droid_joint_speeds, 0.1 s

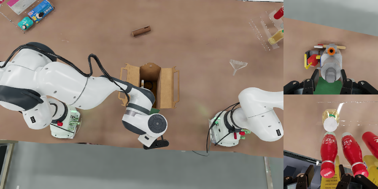R joints -68 38 48 -81 -47 118 -123, 627 -989 281, 13 -35 -93, 92 38 -2, 56. L joints -63 16 -38 -121 14 133 59, -86 -37 157, 0 0 -100, -22 98 0, 48. Camera -145 23 1114, 26 0 -96, 5 -100 1

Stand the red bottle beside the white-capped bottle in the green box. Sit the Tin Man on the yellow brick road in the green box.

[0.01, 0.03, 0.00, 0.05, 0.04, -0.03, -0.01, 0.82, 0.01, 0.01, -0.01, 0.01, -0.01, -0.01, 0.07, 0.91]
